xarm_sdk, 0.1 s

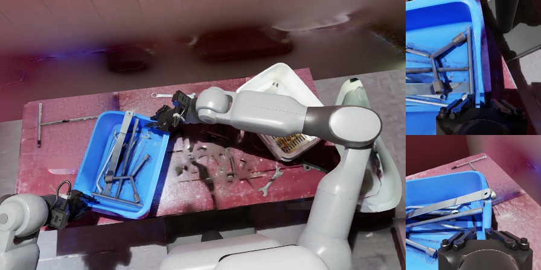R 497 187 98, 13 75 -65, 94 -31 -17, 15. L 253 384 88, 10 -21 -97, -89 41 -18, 16. Camera 176 30 972, 28 -4 -96, -15 -99 0
right.set_servo_cartesian([497.3, 186.6, 97.9, -165.1, -48.1, 60.7])
right.set_gripper_position(141)
left.set_servo_cartesian([253.1, 384.4, 87.8, -169.4, -8.3, -116.5])
left.set_gripper_position(154)

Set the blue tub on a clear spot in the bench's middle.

right.set_servo_cartesian([523.1, 127.1, 101.0, -164.5, -48.0, 61.2])
right.set_gripper_position(0)
left.set_servo_cartesian([272.5, 322.2, 91.5, -168.4, -8.3, -115.8])
left.set_gripper_position(0)
